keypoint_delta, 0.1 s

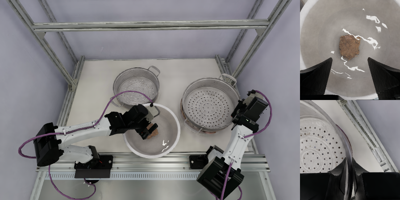R 438 784 391, 34 61 72, 88 7 -48, 9. L -38 824 328, 54 76 36, 56 0 -83, 84. Camera 953, -2 86 51, 100 2 0

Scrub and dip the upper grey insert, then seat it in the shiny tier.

R500490506509483509493484519 L500500500502500496497500504
